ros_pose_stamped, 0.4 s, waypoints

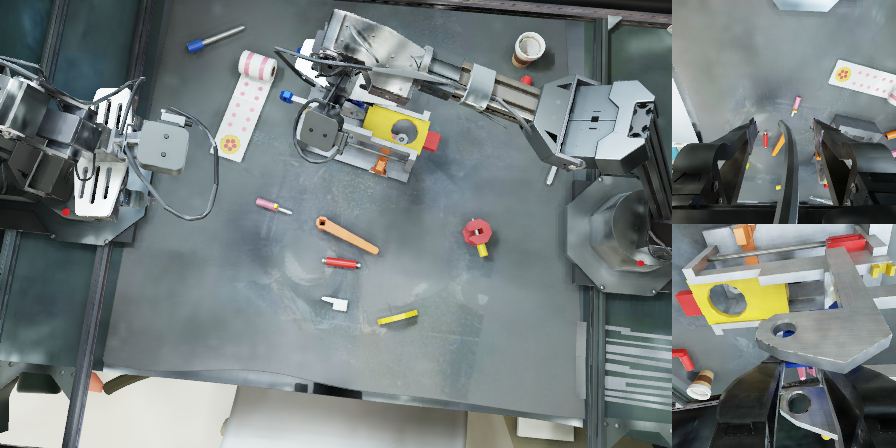R 156 11 172, 16 -15 -98, 34 94 -9, 20. L -33 280 253, -1 -24 -97, 100 1 -1, 49. Camera -196 22 919, 19 1 -98, 9 -100 1
right_pose: {position: {x: 0.1561, y: 0.0114, z: 0.1722}, orientation: {x: 0.169, y: 0.980, z: -0.061, w: 0.091}}
right_gripper: {position: 0.0204}
left_pose: {position: {x: -0.0329, y: 0.2800, z: 0.2534}, orientation: {x: 0.697, y: 0.707, z: -0.089, w: 0.080}}
left_gripper: {position: 0.0489}

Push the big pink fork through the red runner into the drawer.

right_pose: {position: {x: 0.1594, y: 0.0104, z: 0.1674}, orientation: {x: 0.173, y: 0.977, z: -0.064, w: 0.103}}
right_gripper: {position: 0.0175}
left_pose: {position: {x: -0.0329, y: 0.2800, z: 0.2533}, orientation: {x: 0.697, y: 0.707, z: -0.089, w: 0.080}}
left_gripper: {position: 0.0493}
